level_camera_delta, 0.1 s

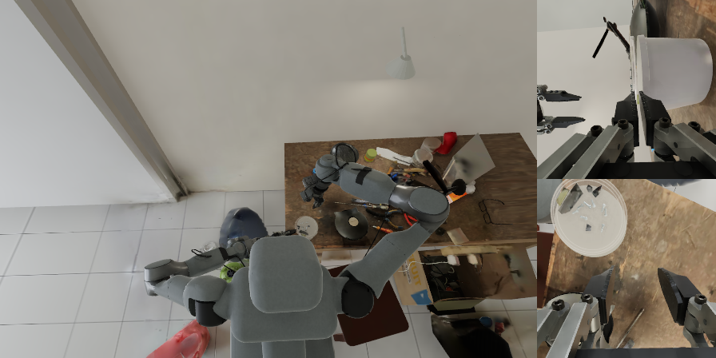R 178 1167 517, -7 100 -2, -36 -1 93, 43. L 97 1270 419, 93 1 37, -1 100 0, 4. Camera 1354, -2 87 49, 100 2 0

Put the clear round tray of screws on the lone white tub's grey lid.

R500500500500500500499 L500503499500500499520
